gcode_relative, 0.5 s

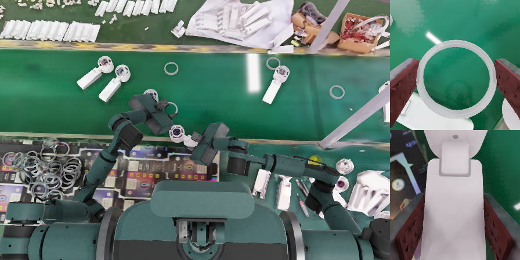R 373 23 51, 27 50 -82, 88 -47 1, 36. L 488 121 96, 50 -48 -73, -74 -68 -6, 55. Camera -13 7 1197, 36 1 -93, 3 -100 0

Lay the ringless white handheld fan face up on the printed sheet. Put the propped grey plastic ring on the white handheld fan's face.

T1 G91 G1 X-25.1 Y12.3 Z-2.5 A-0.2 B-0.1 C7.6 S20.0
T2 G91 G1 X-28.3 Y2.5 Z-1.1 A-0.5 B0.8 C-3.4 S43.9
